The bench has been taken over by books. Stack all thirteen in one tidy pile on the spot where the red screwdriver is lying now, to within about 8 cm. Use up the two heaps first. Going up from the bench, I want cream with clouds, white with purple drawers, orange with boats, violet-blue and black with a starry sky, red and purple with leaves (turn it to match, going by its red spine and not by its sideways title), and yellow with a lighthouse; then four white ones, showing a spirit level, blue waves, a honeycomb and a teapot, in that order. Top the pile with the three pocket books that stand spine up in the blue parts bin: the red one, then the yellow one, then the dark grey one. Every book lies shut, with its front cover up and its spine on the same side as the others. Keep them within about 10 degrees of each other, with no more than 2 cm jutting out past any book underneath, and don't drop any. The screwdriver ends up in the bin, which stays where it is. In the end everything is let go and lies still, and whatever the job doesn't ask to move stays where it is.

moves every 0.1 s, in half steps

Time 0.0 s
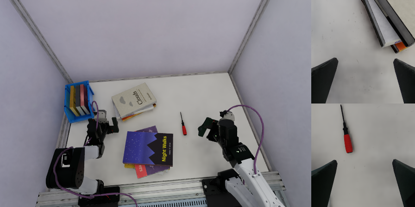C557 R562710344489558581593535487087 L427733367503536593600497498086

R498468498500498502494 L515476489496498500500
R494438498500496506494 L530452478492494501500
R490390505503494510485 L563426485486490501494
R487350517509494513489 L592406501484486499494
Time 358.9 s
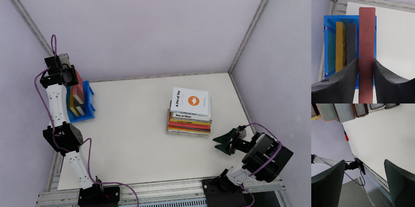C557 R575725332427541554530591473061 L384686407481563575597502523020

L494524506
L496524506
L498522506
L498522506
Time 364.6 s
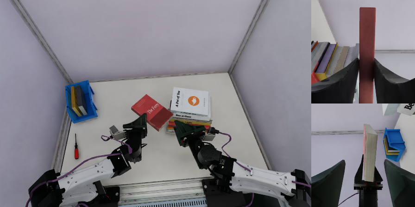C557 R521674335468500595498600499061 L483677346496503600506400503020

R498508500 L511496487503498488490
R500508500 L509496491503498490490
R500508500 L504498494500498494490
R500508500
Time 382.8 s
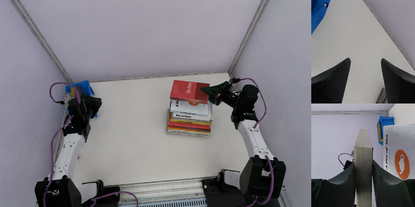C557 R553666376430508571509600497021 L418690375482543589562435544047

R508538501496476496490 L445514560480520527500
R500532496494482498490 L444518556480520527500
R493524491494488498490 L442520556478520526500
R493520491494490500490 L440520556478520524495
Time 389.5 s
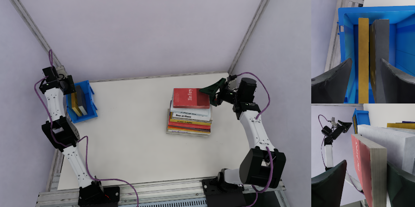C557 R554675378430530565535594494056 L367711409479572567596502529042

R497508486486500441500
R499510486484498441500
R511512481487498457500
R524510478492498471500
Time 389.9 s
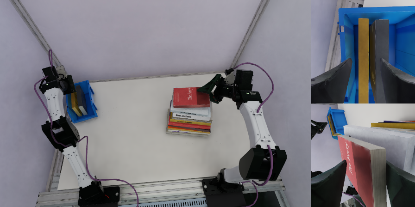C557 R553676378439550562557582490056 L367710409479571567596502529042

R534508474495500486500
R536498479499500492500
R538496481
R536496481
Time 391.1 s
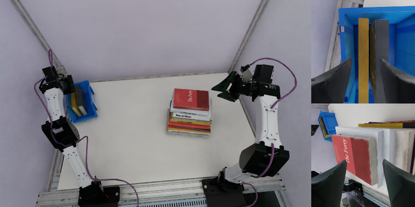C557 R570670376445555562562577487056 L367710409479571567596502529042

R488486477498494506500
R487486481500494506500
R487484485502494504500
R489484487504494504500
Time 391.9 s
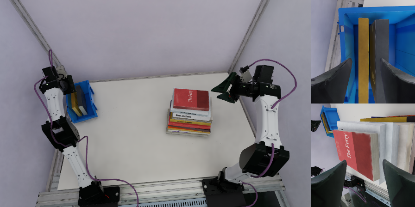C557 R569670374441554560560579487057 L367710409479571567596502529042

R498490496
R500490496
R500492498
hold
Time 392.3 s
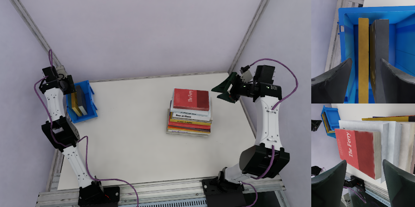C557 R568669373441553561560579489057 L367710409479571567596502529042

hold
hold
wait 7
L496506500500500500484
L492508499500500500484
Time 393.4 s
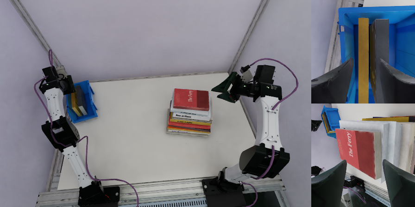C557 R568668374441553561560579489057 L367711409479572566596502529032

L492518499500500500489
L490522501
L492526503
L489520507506500504500
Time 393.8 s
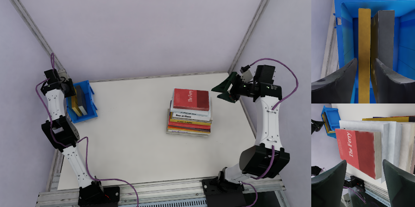C557 R568668374441553561560579489057 L367717407480575563596501529026

L489512513510500505500
L489506515510500507500
L487498517512500507500
L487494517512500507500
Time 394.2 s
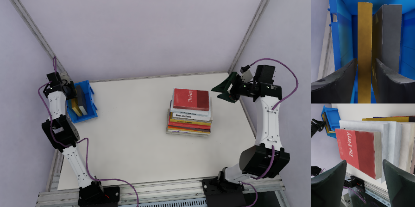C557 R568668374441553561560579489057 L367722407480575563596501529026

L489496515512498507500
L489494513510498505500
L489488513510498505500
L489482515510500505500
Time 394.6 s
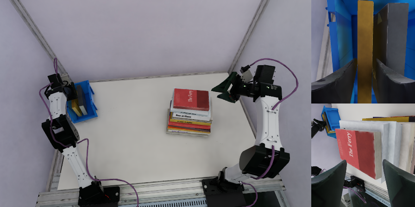C557 R568668374441553561560579489057 L367724407480575563596501529026

L489480513510500505474
L491482511510500505474
L491484511508500505483
L493482512508500505483
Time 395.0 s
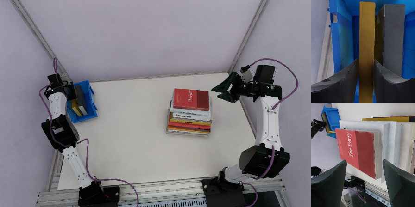C557 R568668374441553561560579489057 L367724407480574564596501529018

L493482512508500505483
L493482512508500505490
L493484512508500505490
L495462508508500505490
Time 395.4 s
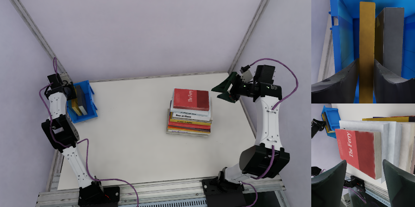C557 R568668374441553561560579489057 L366723408479573565596501529018

L498442502506500502490
L501404492508500503490
L503364486510500505490
L508332471512500505490
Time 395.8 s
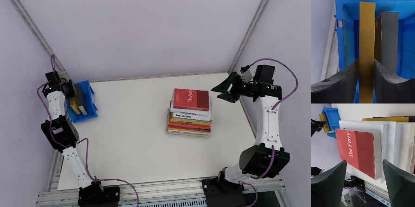C557 R568668374441553561560579489057 L366716408478572566596502529018

L508360473510500503490
L513364459506500502490
L520380443
L527386426498500498490
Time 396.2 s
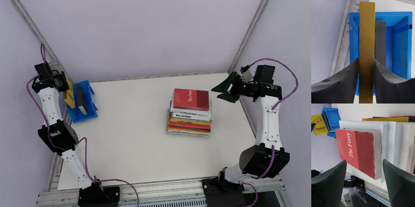C557 R568668374441553561560579489057 L367695404476567570595503530018

L535388400
L540384385
L532416412
L522464445
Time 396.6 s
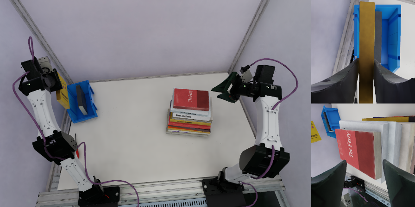C557 R568668374441553561560579489057 L371674390474563573595503532018

L511512481492504495490
L506546496486504493490
L504548498486504493490
L504536498490504495490
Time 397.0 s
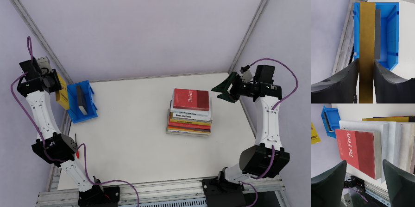C557 R568668374441553561560579489057 L372674388475564573595502531018

L502530502492504495490
L500526502492502495490
L498518504
L498510502
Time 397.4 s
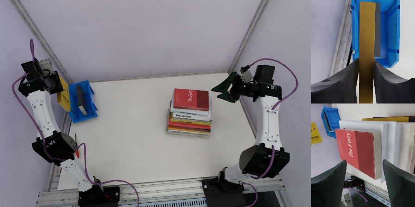C557 R568668374441553561560579489057 L372679388477568570596501530018

L500496502
L500482502
L500480502506500502490
L500480502506500502490
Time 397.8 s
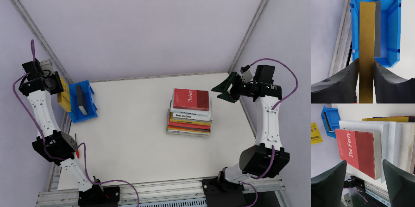C557 R568668374441553561560579489057 L372680388478568569596501530018

L500484500
L500486500
L500486500
L500486500
L500488500
R489480485504508502500 L529484492508494497490
R478458472508518507500 L555482482515490489490
R474452468507518509500 L562484478515490487490
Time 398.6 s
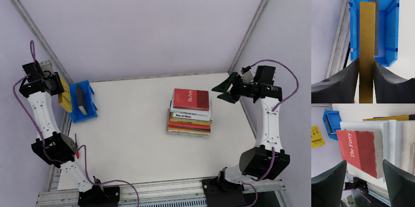C557 R568667372443553563558580485057 L375679386478567570595498531018

R453446458513522511510 L574482477517486483490
R439450459517522511510 L577482488522486480490
R429462461515526515507 L581500488520482475490
R449468478513522511500 L559508492514484479490
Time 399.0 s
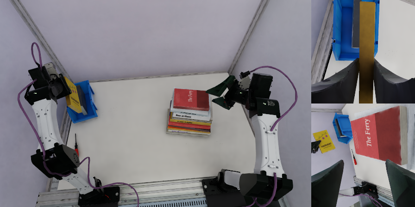C557 R558660363447547570553583485066 L388675382481562576593487534018

R453470485515524515506 L557504494514484477490
R451480486515528519506 L557500492516482475490
R434492475514528523505 L569506485516482471490
R430486469518528527506 L584504480518482467490
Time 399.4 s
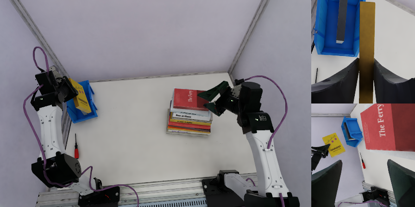C557 R547659357449541576546587483072 L397674379484559579589474538018

R436478475524532532505 L588496480523484466490
R449484486524532534500 L579496484522482468490
R452494493521532538500 L577498486520482467490
R458498499521532540500 L577500488521482465490
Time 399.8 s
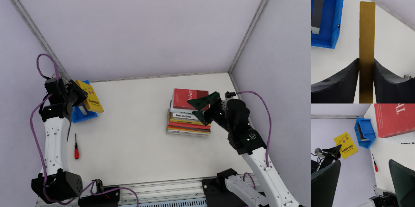C557 R536661349450530582533593486076 L411671374489552584582457538018

R460496499521532540500 L577504488521484465490
R460494497523530542500 L577506486521482465490
R460492495523532544500 L577502486521482465490
R464494495523530544500 L573500487521482465490
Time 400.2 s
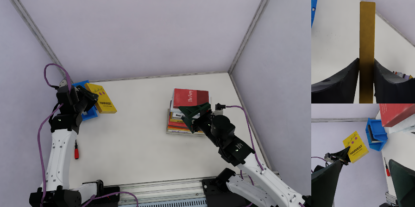C557 R525667345453519586519598489076 L426670369494545589574442535018

R468488494521530540505 L573500487523480466490
R474478496519530538505 L571502487523480464490
R478474496518528533500 L567504489521478465490
R492476501514522527500 L567502489523478464490
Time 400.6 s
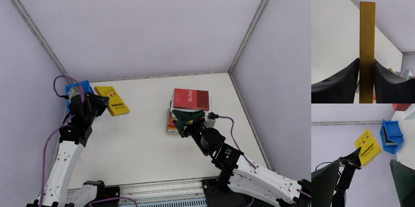C557 R518666341457506590505600496080 L440669364498537593563428530018

R507488509509518519500 L565500491523476462490
R515492511507514513500 L557502492523476464490
R512494505505510508500 L557502492523474464490
R508498503504506506500 L559500492525472462490
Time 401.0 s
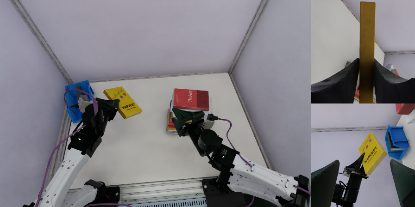C557 R519665343462503593501600497080 L453668359500529596550417525018

R506502500504504504500 L551500494523474464490
R504504498 L553500492523474462490
L551498490525472460490
R500496496 L543498491523472462490
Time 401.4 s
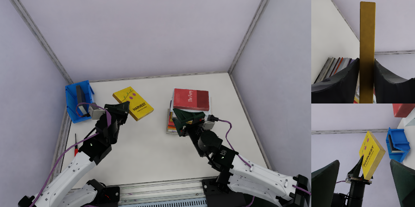C557 R520666343464501593499600498080 L465667355501519598536408518018

R498496496 L551500488523474462490
R498500498 L549504492521474461490
L549512494519474463490
R500504500 L547518491514480467490
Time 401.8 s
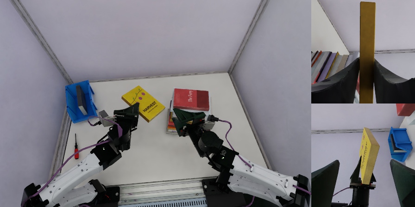C557 R519665342464500593498600499080 L476665352499509600520402509018

R500504500 L532518494512480473490
R500504500 L522516496510482477490
R500504500 L518518495507484480490
L516526497503486486490
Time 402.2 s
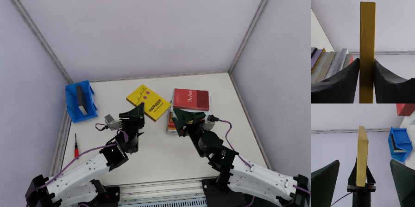C557 R519665342464500593498600499080 L482662350496503600508400503018

L514532497501488490490
L514536497501490492490
L516536497500492494490
L518536497500492494490
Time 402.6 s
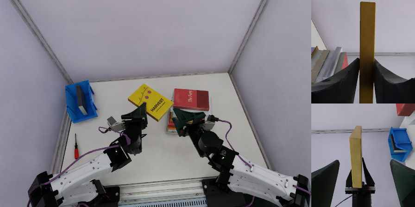C557 R519665342464500593498600499080 L484661350494500600502400500018

L518540497498492496490
L512542499496494500490
L508542501496494502490
L502540500496494502490
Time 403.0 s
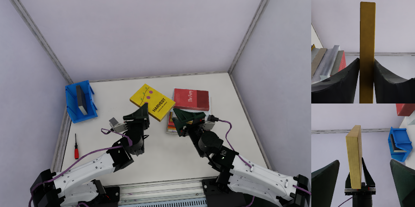C557 R519665342464500593498600499080 L485661349494499600500400499018

L502542500494494504490
L504544500494494504490
L506546500494496506490
L506544502494496506490
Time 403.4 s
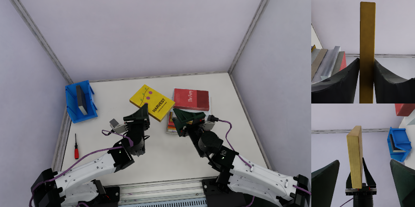C557 R519665342464501593499600499080 L486664349492500600500400500018

L504532502496498506490
L500512500
hold
L498496498
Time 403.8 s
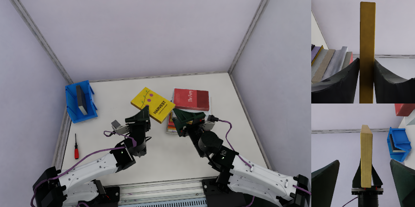C557 R519665342464501593499600499080 L486667349491501600502400502018

L498496500
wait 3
R491496507
R485492513
R477492518498500500500
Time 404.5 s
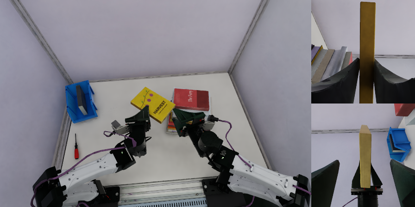C557 R519666343464502593500600498080 L486667349491501600502400501018

R472484520
R468474522502498506500
R470464520503498510500
R473458518505498514500
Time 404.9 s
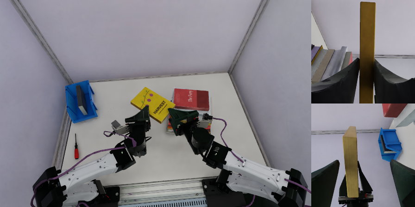C557 R515671346464507593505600494080 L486667349491501600502400501018

R475452518507498517500
R477452514507498517500
R479454515505498516500
R479454513505496516500
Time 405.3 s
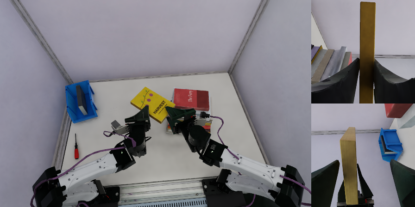C557 R512671348464507593505600494080 L486667349491501600501400501018

R477454514505496516500
R479458511505498516500
R483460507505498516471
R490458503507498517471
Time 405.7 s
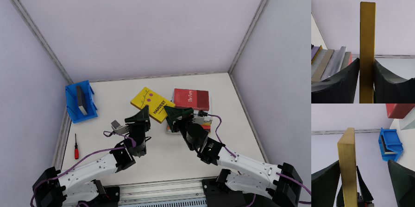C557 R511671350464507593505600494063 L486667349491501600502400501018

R494456504507500517460
R494464504505498514480
R492468501503498512486
R494476504501500508500 L500494500
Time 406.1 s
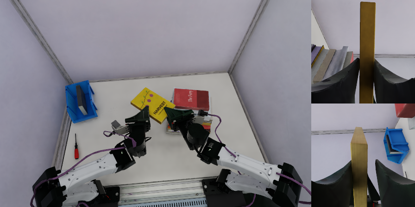C557 R510668350463504593501600496033 L486667349492501600503400502018

R492478501501498508500 L500494500
R496480502502500506500 L500494500
R498488502 L502494500
R498492500502500502467 L500494500
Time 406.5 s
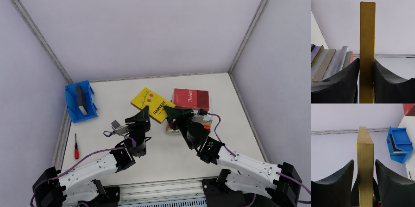C557 R510666350463503593499600496027 L486667349492501600502400502018

R500496500502500502467 L500496500
R502496500502500502480 L500496500
R502496500502500502481
R500496500500500502481
R500496498500500502481
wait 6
L500498500500500500540
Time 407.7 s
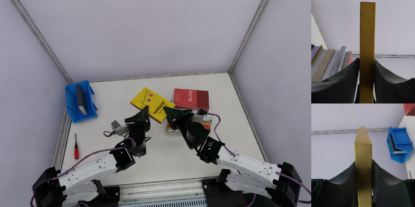C557 R510666350463503593499600496020 L486667349492501600501400501020

L500498500500500500540
L502500500500500500540
R500492500 L502512502496500506510
R500490500 L504524502493500508506
